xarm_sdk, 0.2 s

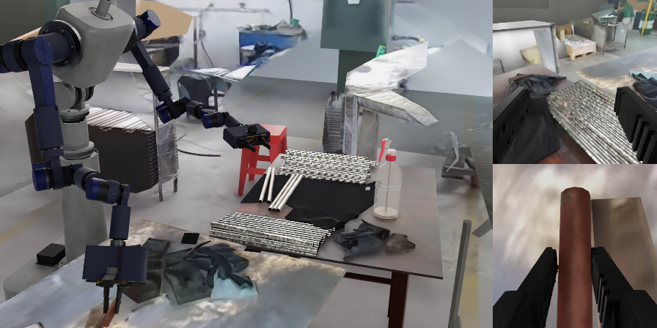R 569 -799 54, 12 -56 -82, -98 -22 0, 20. L 724 -23 233, 69 -71 -13, -72 -70 0, 52. Base. Camera 1221 -1812 850, -28 90 -34, 96 29 0
right.set_servo_cartesian([568.6, -799.0, 54.0, 179.8, -34.9, -77.0])
right.set_gripper_position(202)
left.set_servo_cartesian([724.2, -23.0, 232.8, -178.6, -82.6, -47.1])
left.set_gripper_position(534)
base.move(0.0, 0.0, 0.0)

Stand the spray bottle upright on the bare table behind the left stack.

right.set_servo_cartesian([568.7, -797.6, 75.3, 179.6, -34.8, -76.9])
right.set_gripper_position(0)
left.set_servo_cartesian([724.1, -23.1, 232.7, -178.3, -82.5, -47.3])
left.set_gripper_position(515)
